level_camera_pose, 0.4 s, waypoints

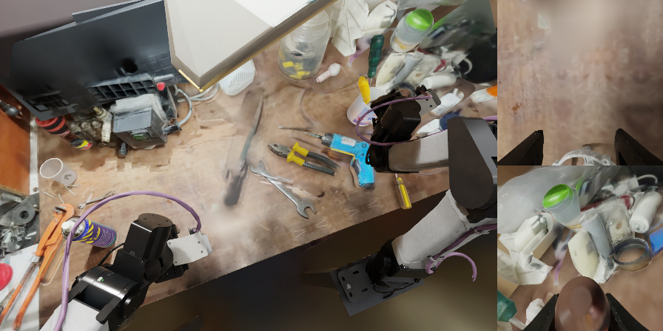R 411 544 458, 48 16 86, 68 55 -48, 27. L -166 616 77, 13 90 41, 32 36 -88, 48. Camera 700, 0 91 41, 100 0 0
R603636365548516586568555452027 L458654269513590541532536412048

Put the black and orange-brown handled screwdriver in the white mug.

R602639364547515587568556453000 L458654269514590541532535412048
